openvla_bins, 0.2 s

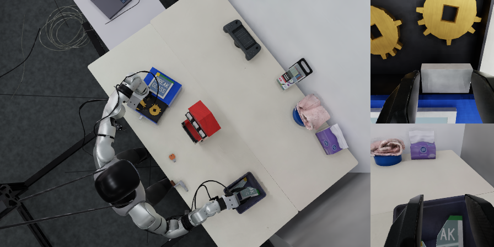R 256 292 1306, 92 -35 18, 38 91 -14, 34. L -193 -134 1472, -2 14 99, -84 -54 6, 43. Camera 1504, 0 -15 -99

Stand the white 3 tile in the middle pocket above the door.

128 128 128 128 128 128 108 128 127 120 128 128 128 95
